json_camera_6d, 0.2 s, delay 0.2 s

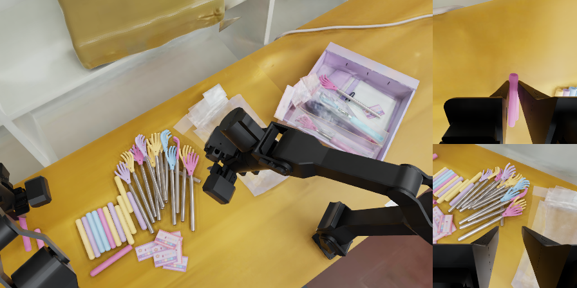R -2 42 873, -56 12 82, 43 -80 41, 32. L -446 164 882, 3 49 87, 92 -36 17, 9. Camera 917, 0 -45 -89
{"right": {"position": [-0.002, 0.042, 0.873], "rotation": [-0.710, -0.581, -0.398, 0.428, -0.805, 0.412], "gripper": 0.032}, "left": {"position": [-0.446, 0.164, 0.882], "rotation": [-0.395, -0.797, 0.456, 0.918, -0.357, 0.172], "gripper": 0.009}}

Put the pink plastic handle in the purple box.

{"right": {"position": [-0.023, 0.054, 0.867], "rotation": [-0.694, -0.576, -0.432, 0.421, -0.811, 0.406], "gripper": 0.034}, "left": {"position": [-0.446, 0.164, 0.882], "rotation": [-0.395, -0.798, 0.456, 0.918, -0.357, 0.172], "gripper": 0.000}}
